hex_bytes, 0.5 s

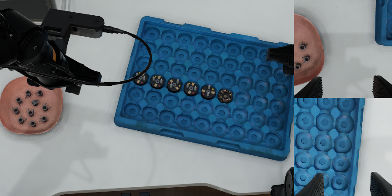R 296 820 422, 0 98 20, 99 2 -12, 44. L -153 800 381, 9 99 9, 97 -7 -23, 45. Camera 970, 0 91 40, 100 0 0

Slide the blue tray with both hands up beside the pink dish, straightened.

87A8689F27D36AA88EA609309E6A7787C71B812A59
